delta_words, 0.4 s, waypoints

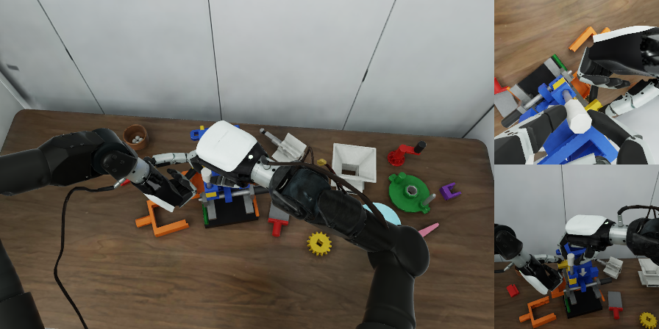R -80 725 331, -24 96 13, -86 -28 42, 19, tips -1 136 179, -6 173 175, -16 123 108, -30 128 112, -51 130 118. L -119 813 401, 68 14 72, -4 99 -15, 24, tips 46 140 167, 44 181 163, 39 129 100, 54 131 101, 76 130 103. Camera 1005, 0 90 44, 100 0 0

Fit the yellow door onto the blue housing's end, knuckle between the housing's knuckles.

R down 22 tipaway 0 close 19t500499500i500500500m500500500 L right 5 up 1 away 1 tipaway 0 close 24t500500500i500499500
